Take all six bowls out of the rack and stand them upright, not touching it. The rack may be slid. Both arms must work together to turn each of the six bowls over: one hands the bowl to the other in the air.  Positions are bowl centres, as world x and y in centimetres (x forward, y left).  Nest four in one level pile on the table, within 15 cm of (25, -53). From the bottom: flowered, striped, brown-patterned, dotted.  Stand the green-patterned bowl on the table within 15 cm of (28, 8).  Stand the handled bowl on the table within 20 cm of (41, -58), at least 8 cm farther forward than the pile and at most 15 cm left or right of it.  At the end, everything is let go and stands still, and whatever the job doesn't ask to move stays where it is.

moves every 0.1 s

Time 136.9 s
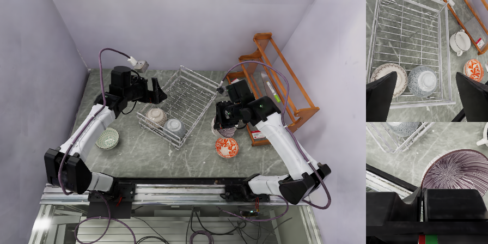C559 R544682353463584539591525533003 L484676390562544565578462451091

R537524482507496469498 L483545502495502534500
R535533484506497469498 L482545502495502534500
R533538487506497469498 L482544502496502534500
R527543491505498473498 L484548502493502531500
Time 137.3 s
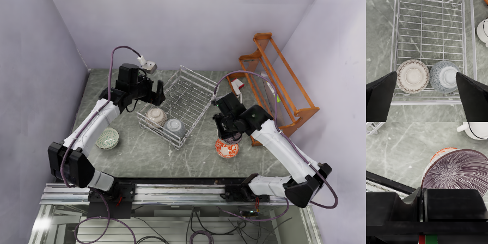C559 R549691348482590541593502538003 L482679392551554567584484448091

R522540497506499478498 L485549500491501526500
R516533503507500484498 L487548499489500522500
R512520506508501489498 L489542497489500516500
R509511507507501493498 L492541495488500512500
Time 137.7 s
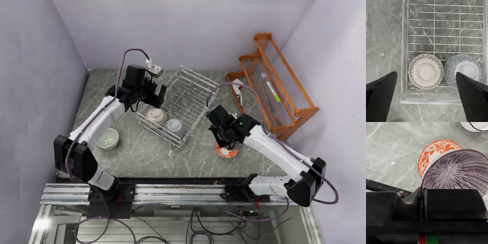C559 R553703346497591541590485541003 L480686395541563566585500447091

R508506506506501495498 L495540495488500509500
R509506504505502495498 L496541495487500508500
R509506502503501494498 L497541494487500508500
R510505500503501494498 L497539493487501507500
